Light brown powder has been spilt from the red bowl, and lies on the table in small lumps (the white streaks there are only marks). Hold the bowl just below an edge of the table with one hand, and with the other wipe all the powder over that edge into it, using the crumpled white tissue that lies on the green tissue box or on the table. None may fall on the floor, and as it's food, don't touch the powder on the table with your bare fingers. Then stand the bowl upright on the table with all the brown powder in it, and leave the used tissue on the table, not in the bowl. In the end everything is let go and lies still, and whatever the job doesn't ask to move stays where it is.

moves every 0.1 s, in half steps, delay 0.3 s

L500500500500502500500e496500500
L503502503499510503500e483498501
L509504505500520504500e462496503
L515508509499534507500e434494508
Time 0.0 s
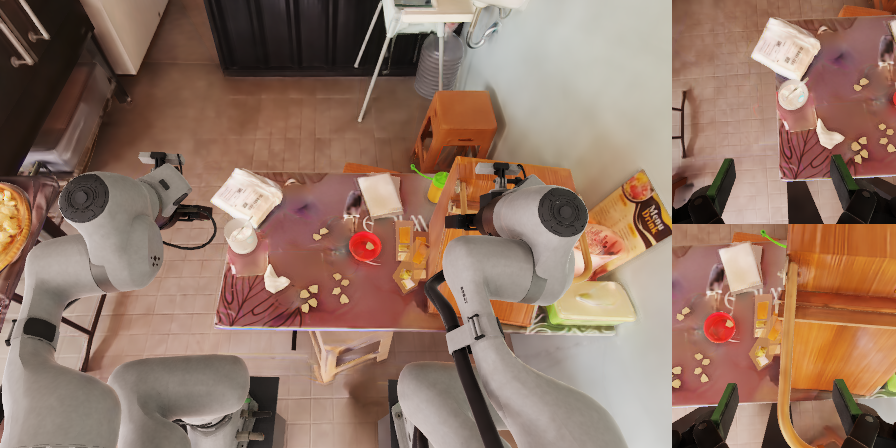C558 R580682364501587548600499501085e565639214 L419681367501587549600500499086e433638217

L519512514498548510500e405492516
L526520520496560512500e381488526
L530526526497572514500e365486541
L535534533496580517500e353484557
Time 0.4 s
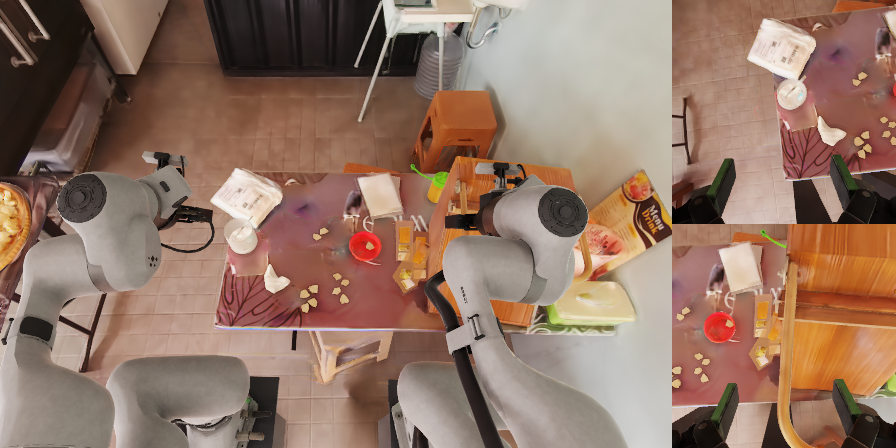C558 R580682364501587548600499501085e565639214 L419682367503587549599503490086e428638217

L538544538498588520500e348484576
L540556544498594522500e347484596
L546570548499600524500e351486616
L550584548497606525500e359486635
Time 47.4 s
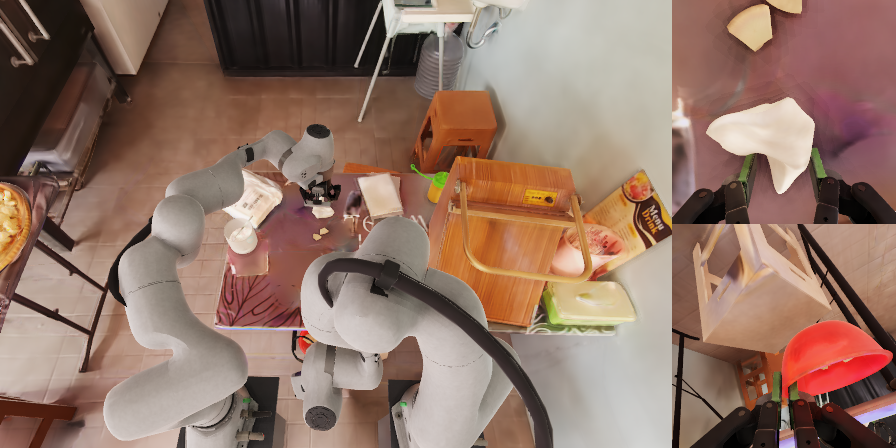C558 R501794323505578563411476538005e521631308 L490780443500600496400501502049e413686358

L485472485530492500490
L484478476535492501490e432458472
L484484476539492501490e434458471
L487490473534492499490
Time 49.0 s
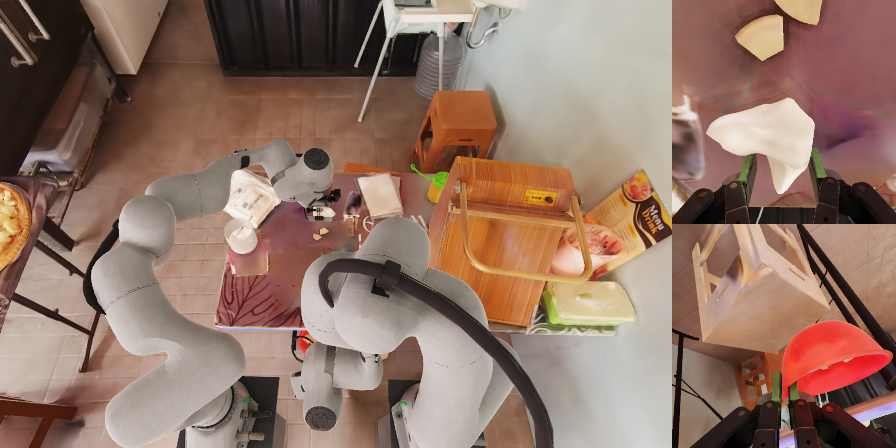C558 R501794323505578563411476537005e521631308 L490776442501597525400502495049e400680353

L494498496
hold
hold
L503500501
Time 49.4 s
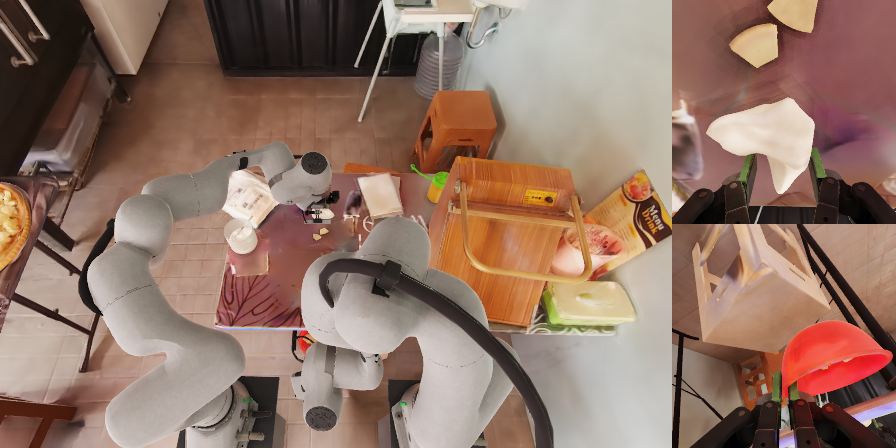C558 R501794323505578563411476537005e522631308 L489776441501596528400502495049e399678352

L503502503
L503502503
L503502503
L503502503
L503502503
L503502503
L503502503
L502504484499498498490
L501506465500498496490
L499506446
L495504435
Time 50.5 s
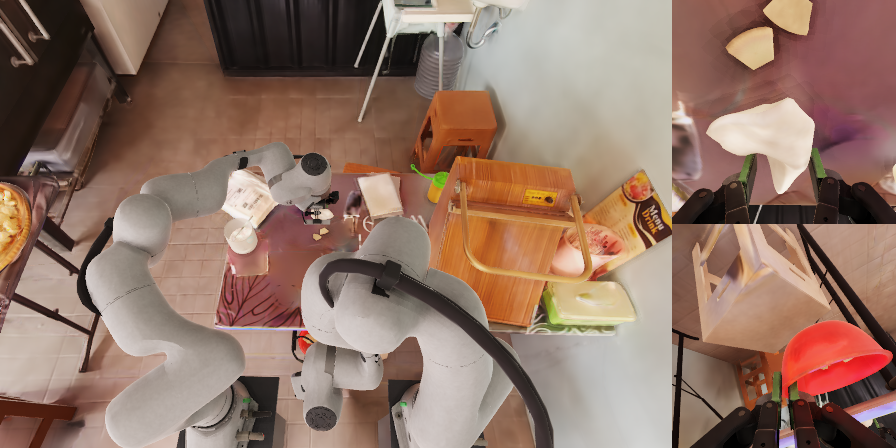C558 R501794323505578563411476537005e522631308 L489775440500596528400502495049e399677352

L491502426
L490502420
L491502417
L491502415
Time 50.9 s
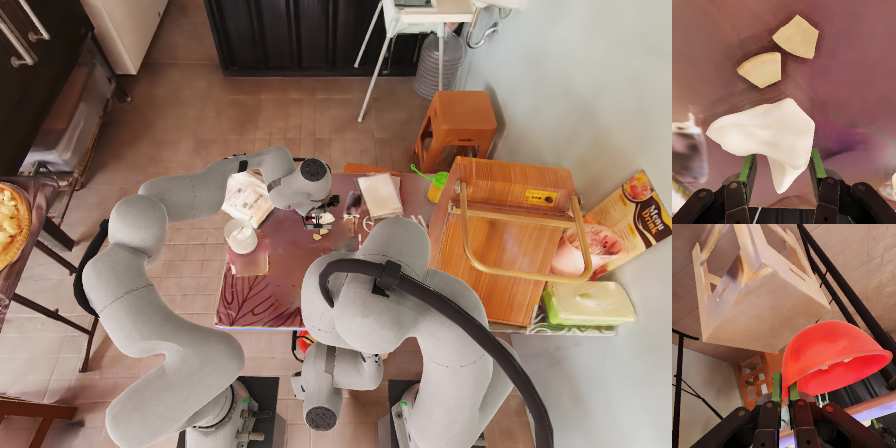C558 R501794323505578563411476537005e522631308 L490776436502596529400504494049e397676351

L490502418
L490502418
L488502418
L488502418
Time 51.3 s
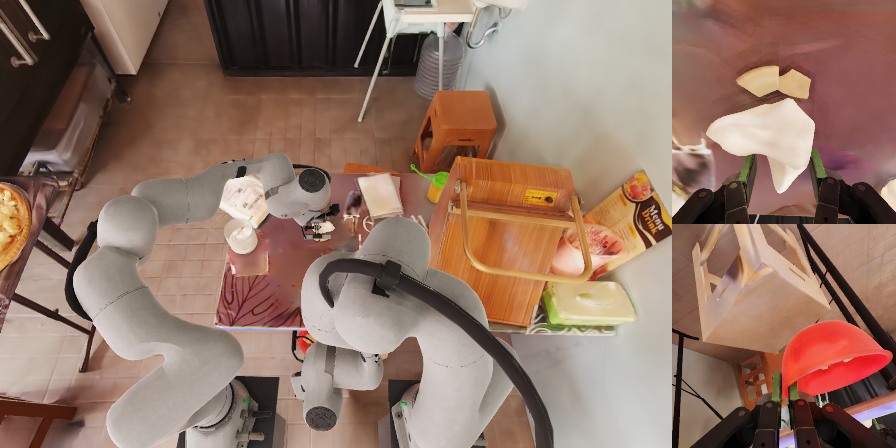C558 R501794323505578563411476537005e522631308 L490776427503596529400505494049e393674348

L488500418
L488500418
L490500418
L488500420
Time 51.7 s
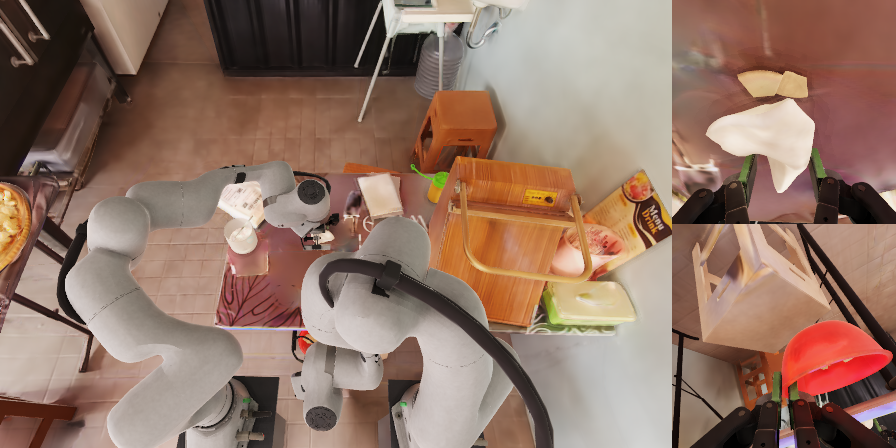C558 R501794323505578563411476537005e522631308 L490776417503596529400505494049e390671346

L488500420
L488500420
L488498420
L488498420
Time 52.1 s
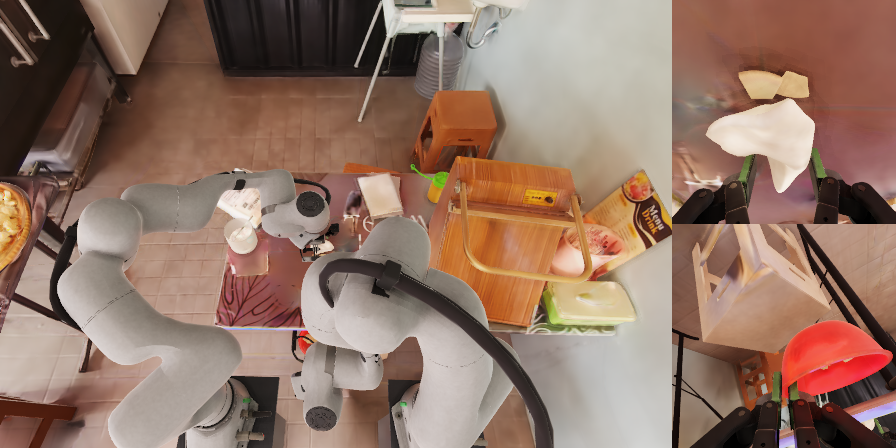C558 R501794323505578563411476537005e522631308 L490776408503596529400505494049e388668343

L487498421
L487498421
L486498424
L486498424
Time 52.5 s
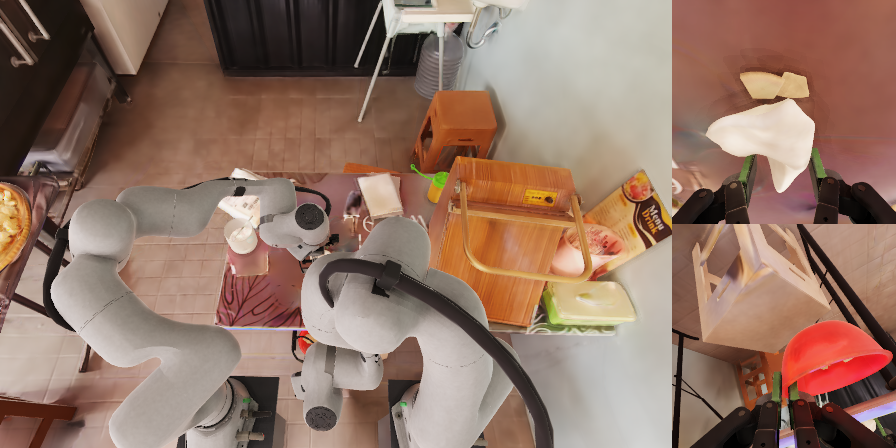C558 R501794323505578563411476537005e522631308 L490776399503596528400505494049e386666341

L486498424
L486496424
L486496424
L486496424
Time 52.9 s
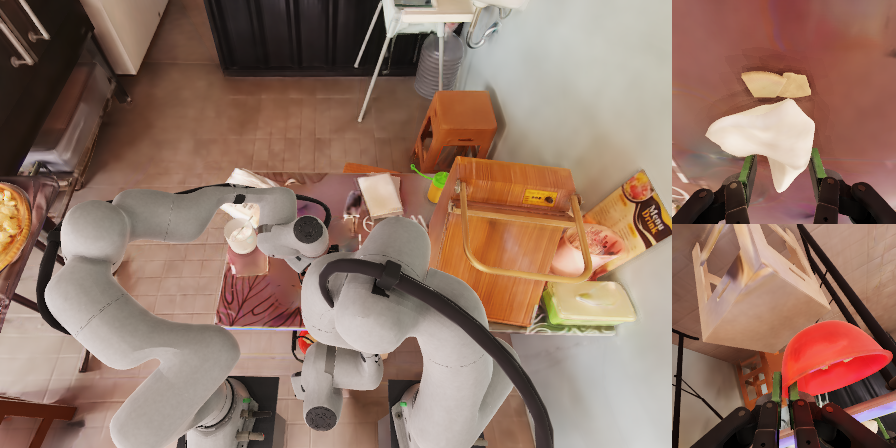C558 R501794323505578563411476537005e522631308 L490776389503596528400505494049e384664339

L484496424
L483496427
L483496427e497470482
L482496430e499470481
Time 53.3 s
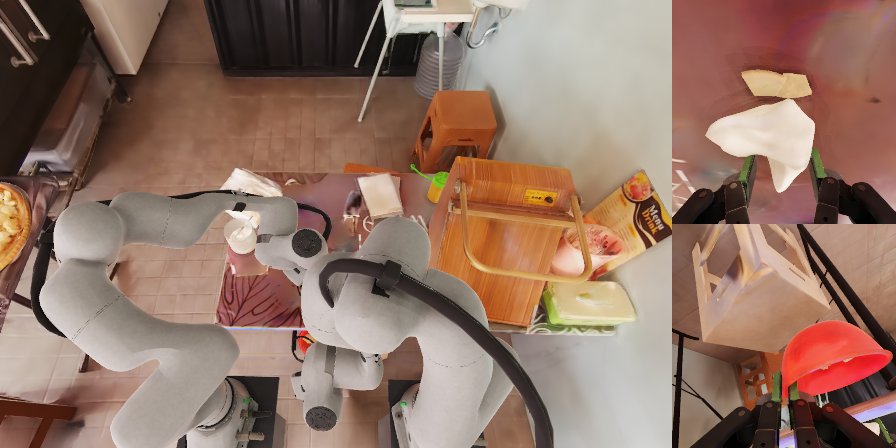C558 R501794323505578563411476537005e522631308 L490776380504596528400506494049e383662337

L482496430502498506490
L482496430502498506490
L482494430
L482494430502500506490
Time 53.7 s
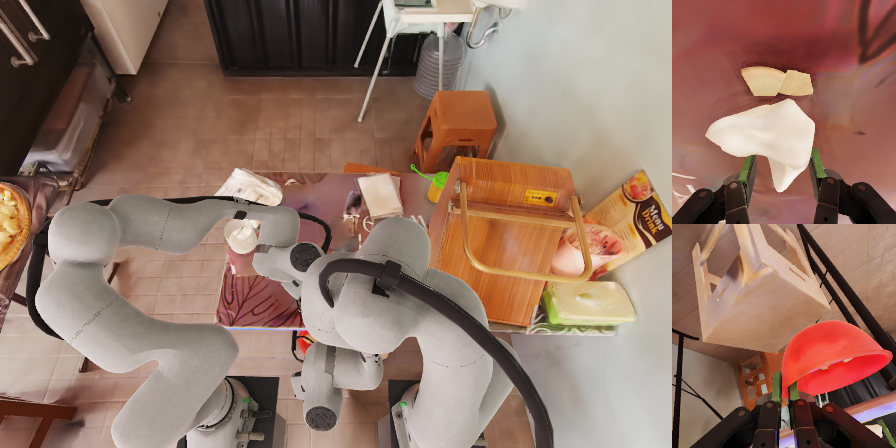C558 R501794323505578563411476537005e522631308 L490776370504596527400506494049e383660336

L480494432502500506490
L481494434502498506490
L482494451502498506490
L482494458504500505490
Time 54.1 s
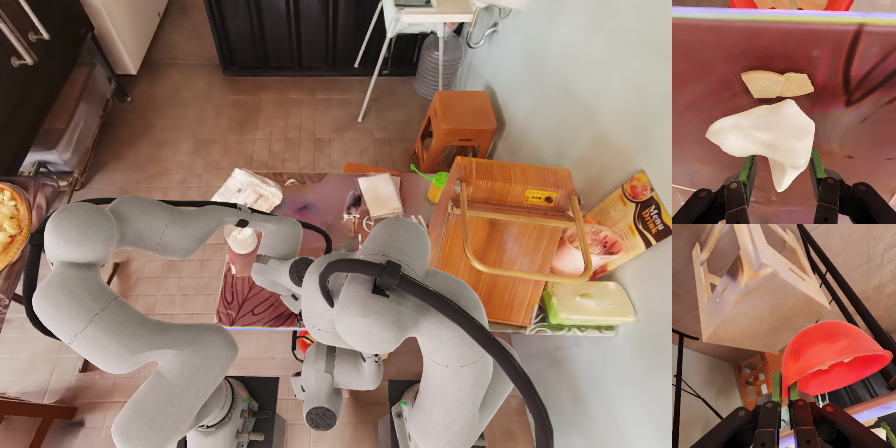C558 R501794323505578563411476537004e522631308 L490776360504596527400506494049e383657335

L483494464504500505490
L484494466504500505490
L485494469504498505490e504480490
L484494472504498505490e504478490
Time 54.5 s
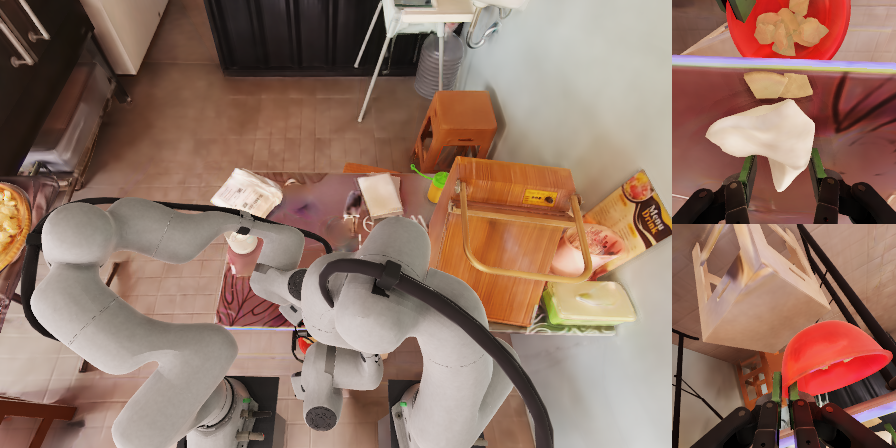C558 R501794323505578563411476537004e522631308 L489776353504596527400506494049e383656334

L486494476504500505490
L486494476504500505490
L488492477
L488492477
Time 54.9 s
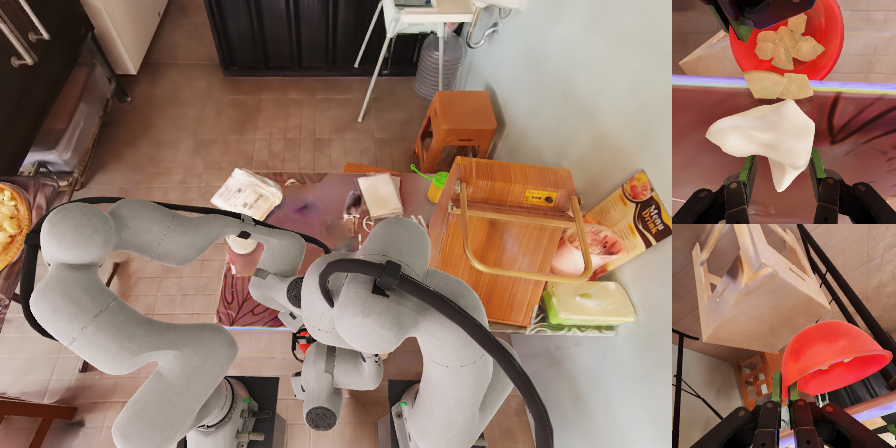C558 R501794323505578563411476537004e522631308 L489776349504596527400506494049e383655334

L489492485
L487494490
L487494495504500505490
L488494496
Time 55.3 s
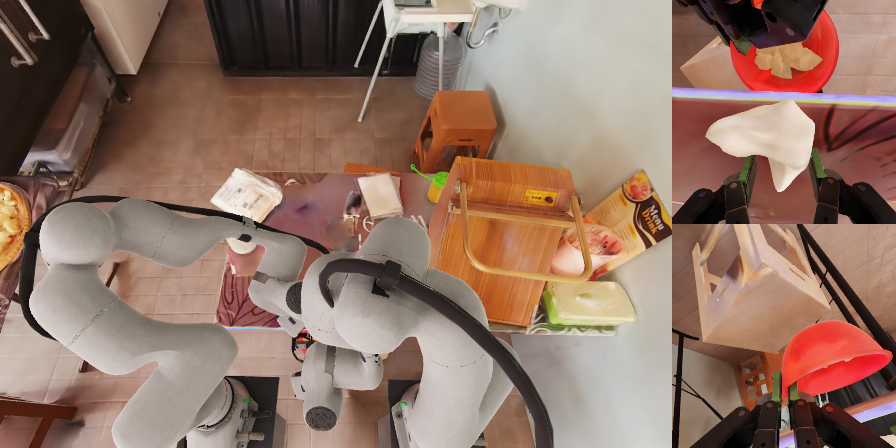C558 R501794323505578563411476537004e522631308 L489776346504596527400506494049e384654333

L488494496
L488494498
L490494498
L493496499
L495498498
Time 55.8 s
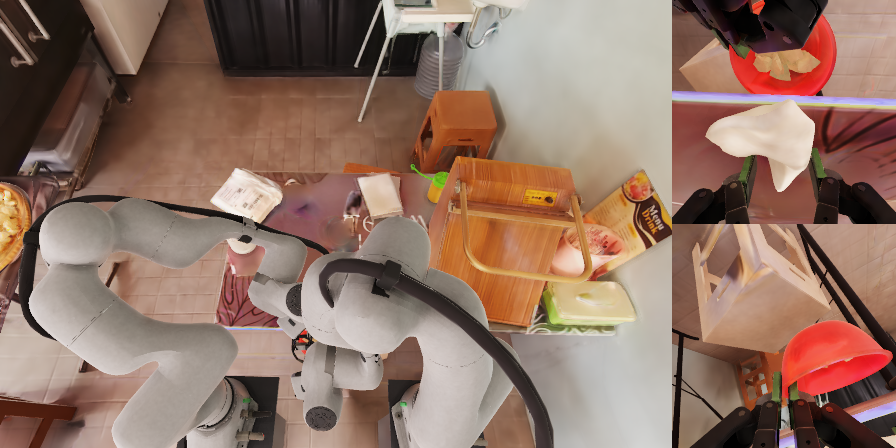C558 R501794323505578563411476537004e522631308 L489776345503596527400505494049e384654333

hold
hold
hold
hold
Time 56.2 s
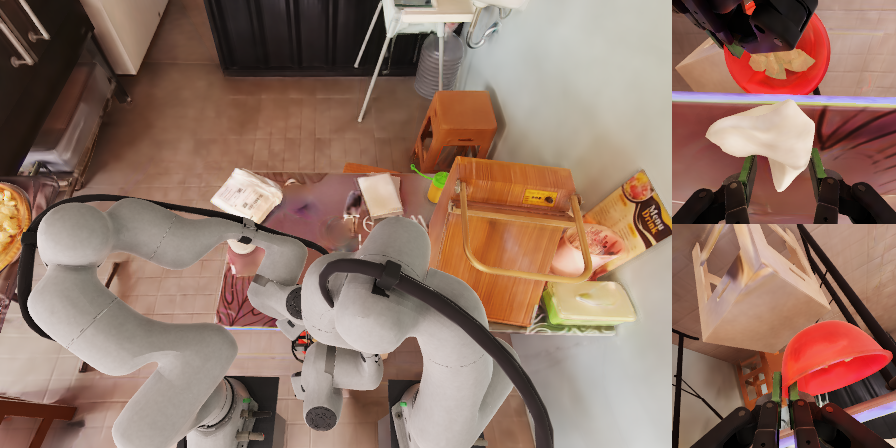C558 R501794323505578563411476537004e522631308 L487775345502596529400504494049e384653332

hold
L498478510
L495454519496500500490
L482436551489500500490
L468430578484502502490
L461454594481502501490
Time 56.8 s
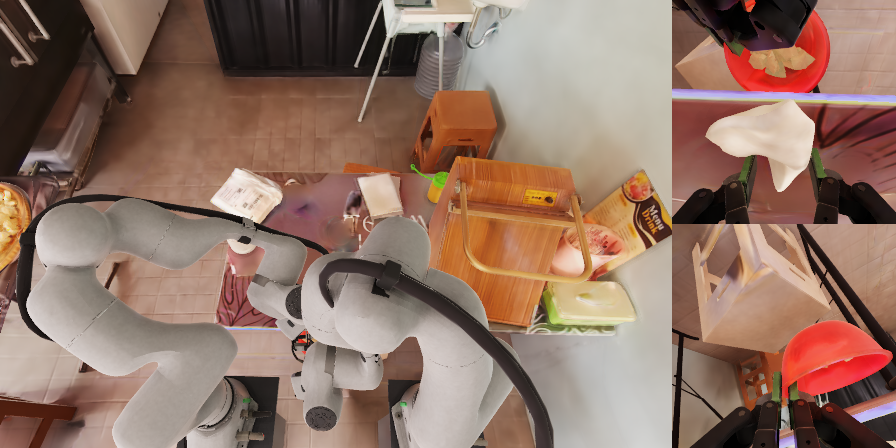C558 R501794323505578563411476537004e522631308 L488774346502596529400504494049e383652331

L465480599480502498490
L476500592479504496490
L487510588478504494490
L490516586475504493490
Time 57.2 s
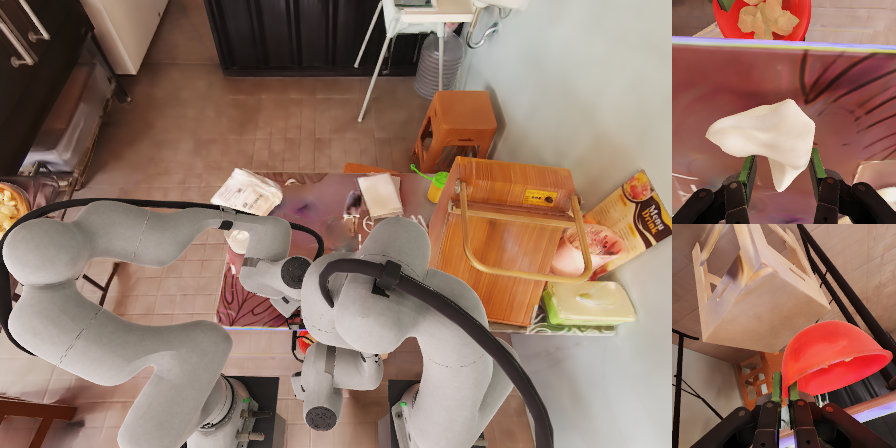C558 R501794323505578563411476537004e522631308 L482765357499597524400501492049e377650323

L493518587475504493490
L494520589475504493490e504542540
L495522591477504492490
L495524591478504494490
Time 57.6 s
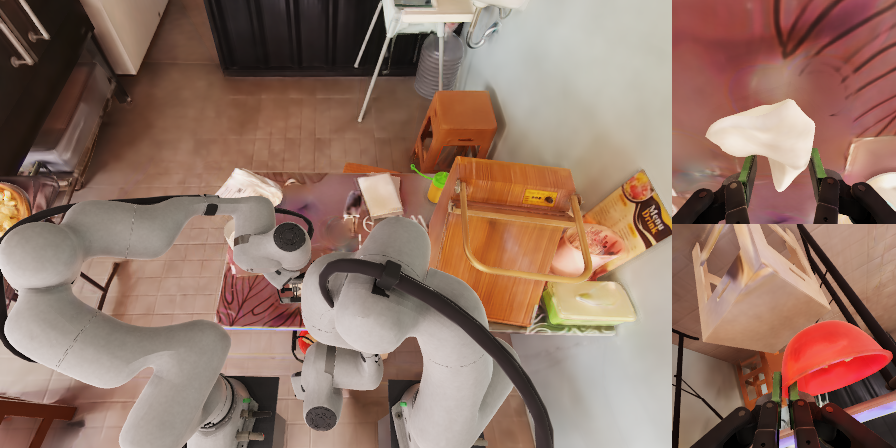C558 R501794323505578563411476537004e522631308 L475765370498599517400500491049e375652322

L496534584481504495490
L500542572481504495490
L505548559483504496490
L507546547485504495490
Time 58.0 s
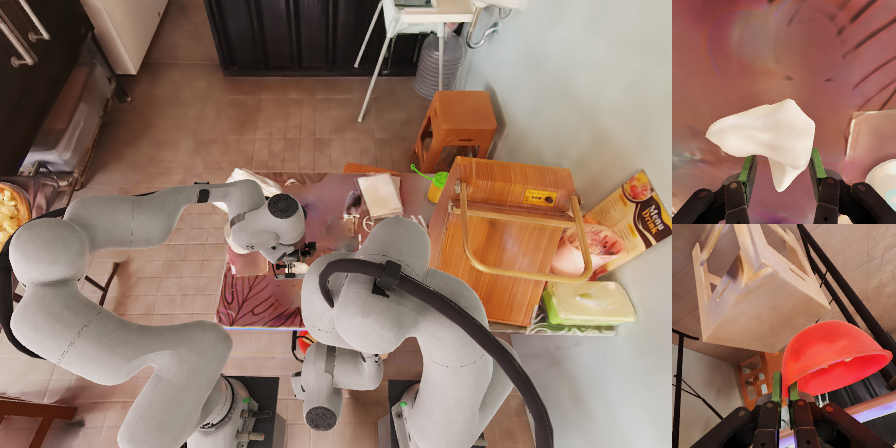C558 R501794323505578563411476537004e522631308 L471767384499600509400500491049e375656325

L508540536485504495490
L511538526488504496490
L510536520490504496490
L512534514492504497490
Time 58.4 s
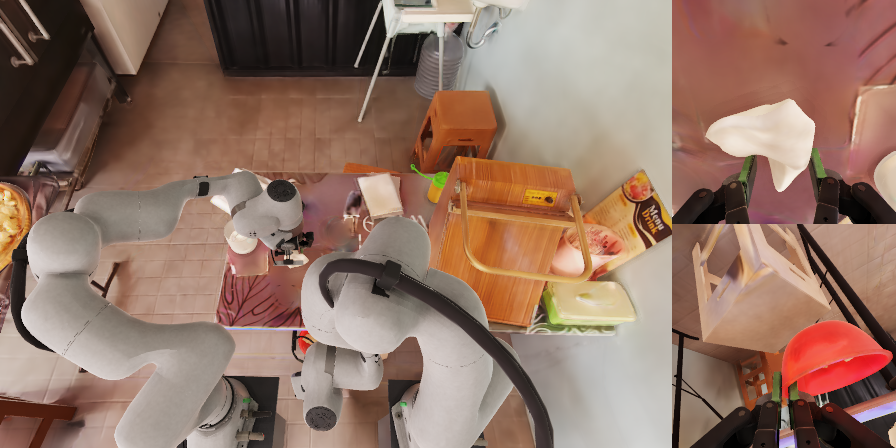C558 R501794323505578563411476537004e522631308 L470771392500600505400500491049e376660330

L512534512492504497490
L511532515494504496490
L509534516495504498490
L510532518497504497490
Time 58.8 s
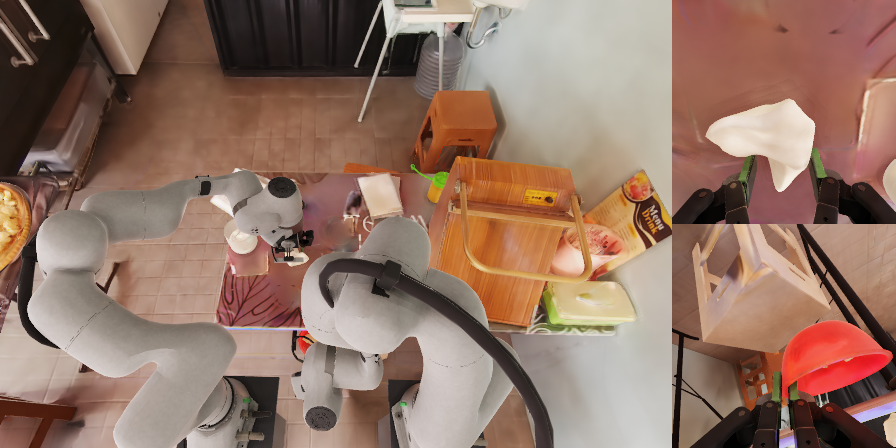C558 R501794323505578563411476537004e522631308 L470775394500600502400500492049e377663333

L511528515
L510522513
L510520513
L510518513
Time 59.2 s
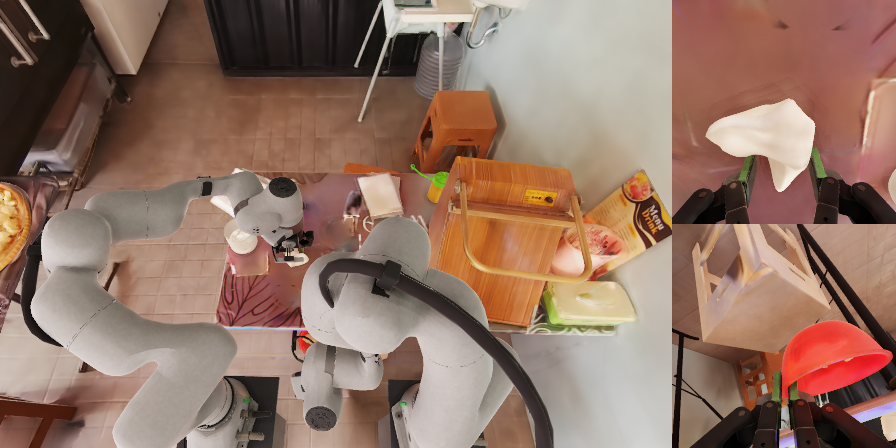C558 R501794323505578563411476537004e522631308 L469777395500600501400500491049e378664334

L509516511
L509512507
L506506504
L503502503
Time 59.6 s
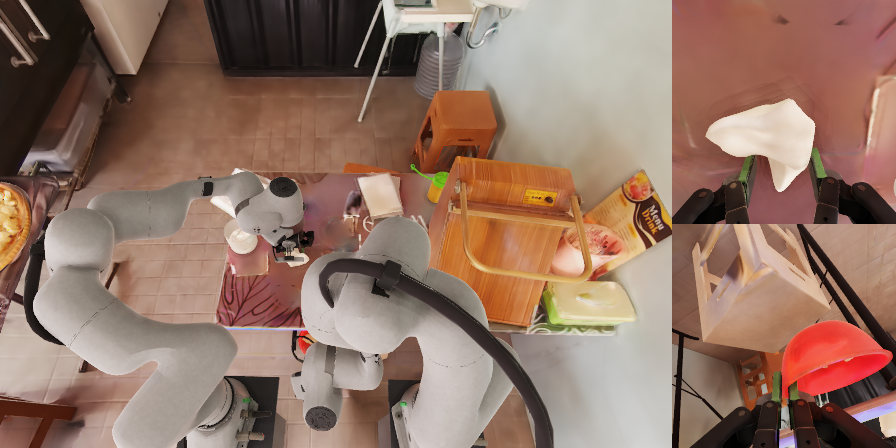C558 R501794323505578563411476537004e522631308 L470778396500600500400500493049e378666335

hold
L498496501
L498496501
L497496499
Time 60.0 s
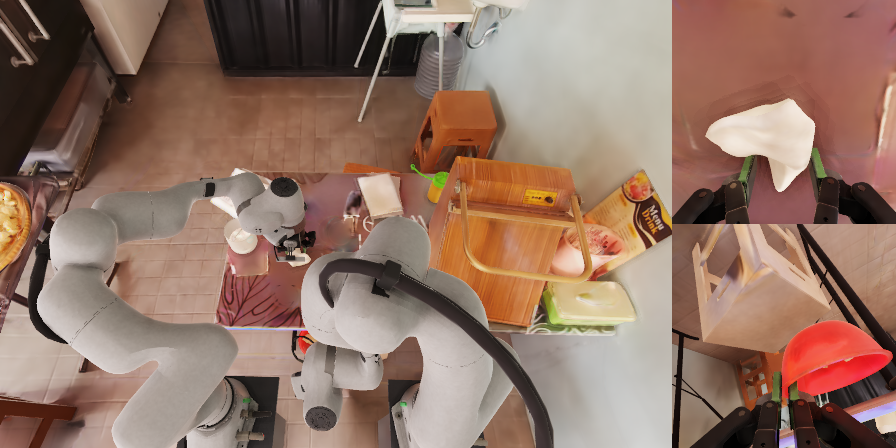C558 R501794323505578563411476537004e522631308 L471780397501600500400501493049e378668336

L497496499
L497496499
L497496499
L497496499
L497496499
R500502478 L497496499500500500524
R499504455 L496496500500500500524
R499506435 L496496500500500500524
R501508424 L497496497500500500516
R505490429504502498495 L497478497500500500508
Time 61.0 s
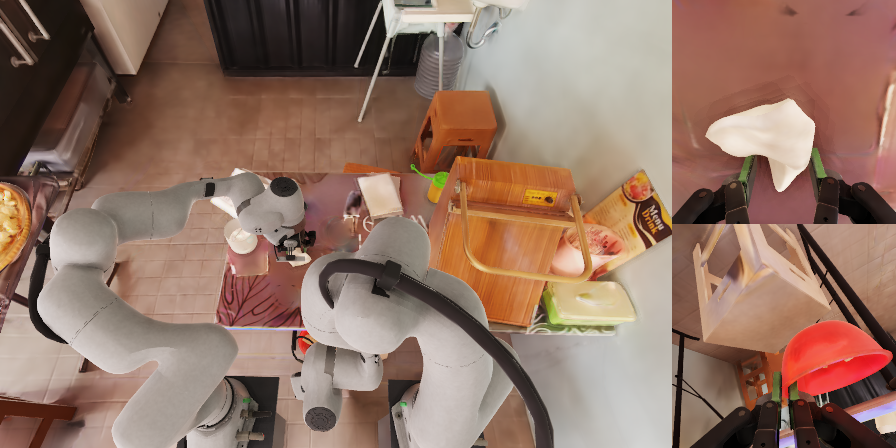C558 R501794322505578562411476538004e521631307 L471780397502600500400502493053e378668336

R505474435504508498495 L498460496
R504436457504518500495 L498444494
R500400478506524500495 L495434489
R496370495506526500495 L490420487495500504500
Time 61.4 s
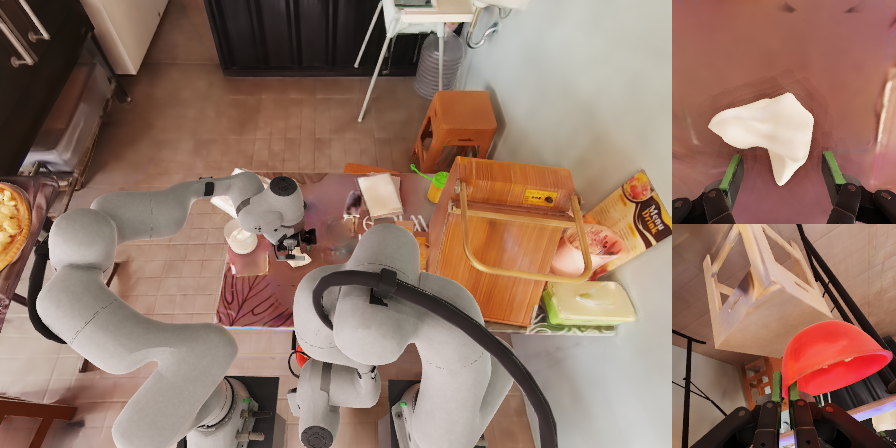C558 R500793311506579561411477539004e520630303 L471779398502600501400502493073e378667335

R495354504505526502495 L489410485495500504500
R500356526505528502495 L489416485493500505500
R509362548506528504495 L489426485493500505500
R518400575506522504495 L489456483493500505500
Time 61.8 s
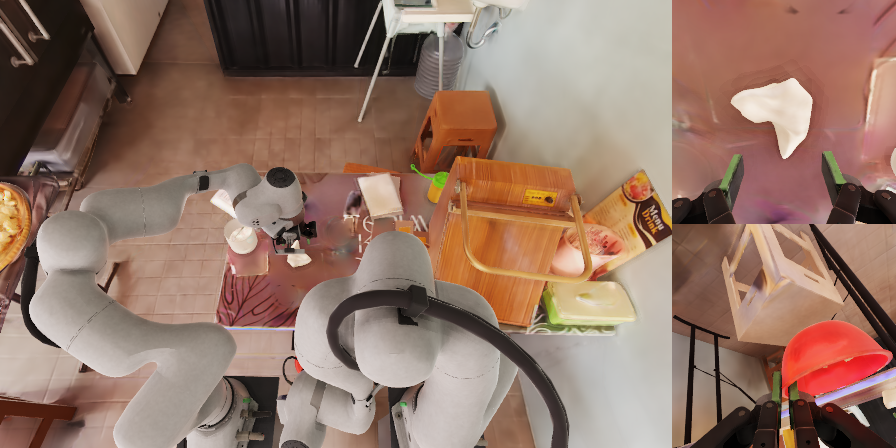C558 R499783304518579559418478553004e526624295 L472768399504600502400504493073e377663333

R524434594503514503495 L491480484495500504500
R528466588501508502495 L491496484494500502500
R531488589497508499495 L493500483493500503500
R528500588497508499495 L494500485492498501500
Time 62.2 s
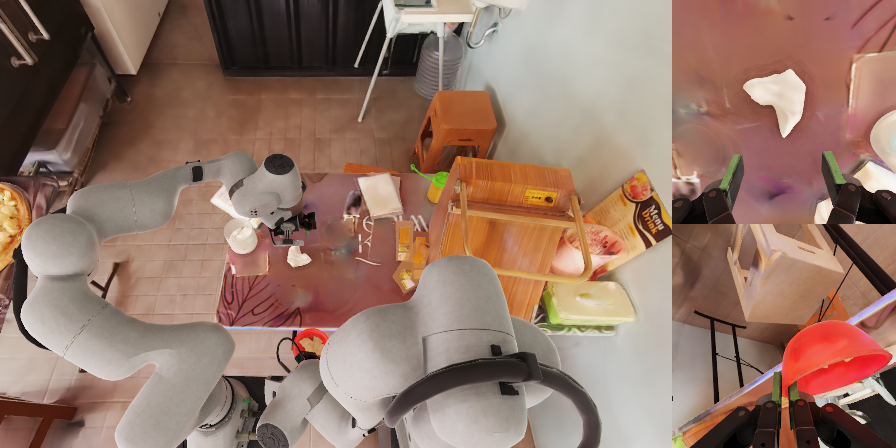C558 R499765310526577558428476565004e543614280 L472757399503600503400503494073e377658329

R521504582 L495500487494498500500
R519506587497504499495 L496498491
R518508590497504499495 L498498494
R513508583 L498498496
